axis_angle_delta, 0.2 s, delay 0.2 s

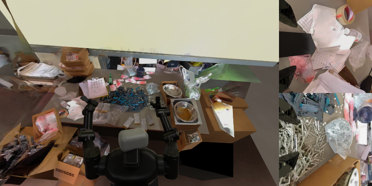R 750 -250 51, 81 0 -59, 0 -100 0, 69. L 630 551 108, 32 56 -77, 91 -42 7, 92. Camera -102 -27 1261, 64 -2 -77, 0 -100 2

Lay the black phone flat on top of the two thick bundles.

right position: 0.0 0.0 0.0; gripper: 7.0
left position: 0.1 0.1 -8.4; rotation: -0.09 0.30 -0.95 0.6
